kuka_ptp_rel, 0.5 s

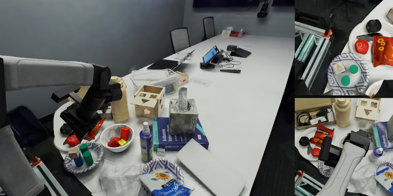R joints 6 92 72 -87 -35 -109, 219 87 162, -30 54 -78, 93 36 -11, 42. Camera 60 -347 558, 65 55 -52, 63 -78 -3

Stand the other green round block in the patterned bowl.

END
